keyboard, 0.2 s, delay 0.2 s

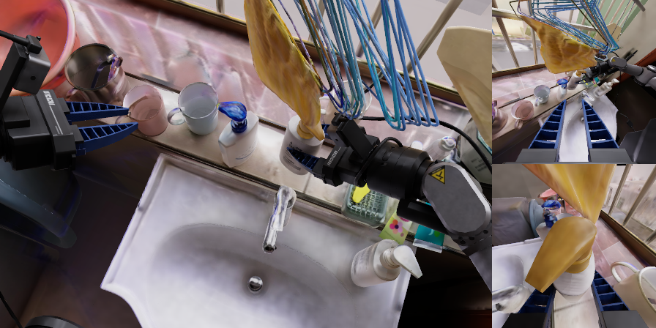R 107 748 311, -74 46 49, 55 1 83, 50. L -166 506 239, 82 47 33, 51 -34 -79, 31. Camera 859, 0 94 33, 100 0 0

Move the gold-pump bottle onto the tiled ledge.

R> z21
